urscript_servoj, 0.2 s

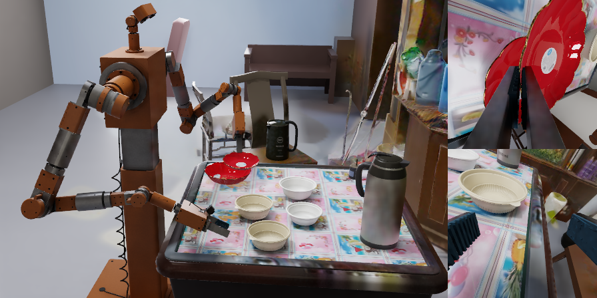R joints 68 -70 -85 -118 12 30 -8, 376 -391 86, 92 0 -40, 12 -95 28, 88. L joints -97 -63 105 -130 -58 99 -54, 374 290 109, 10 -55 -83, 14 -82 56, 2. Camera 518 -1777 871, -10 93 -34, 99 10 0
servoj([1.1884, -1.2228, -1.4759, -2.0630, 0.2048, 0.5212, -0.1374]) # right
rq_move(0) # right
servoj([-1.6998, -1.1074, 1.8389, -2.2669, -1.0071, 1.7268, -0.9451]) # left
rq_move(249) # left

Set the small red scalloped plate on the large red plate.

servoj([-1.6067, -1.1081, 1.8592, -2.3991, -0.9469, 1.7456, -1.0032]) # left
rq_move(255) # left
